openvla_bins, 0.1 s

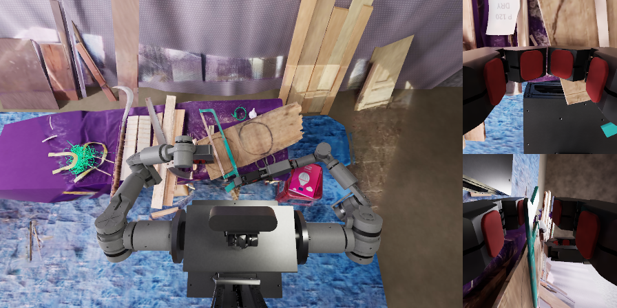R 31 151 1233, -94 32 13, -20 -20 -96, 53. L -172 42 1289, 0 20 98, 100 1 -1, 1. Camera 1295, 1 -29 -96

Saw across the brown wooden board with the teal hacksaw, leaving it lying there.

126 129 128 129 128 128 43 128 128 130 128 128 128 0
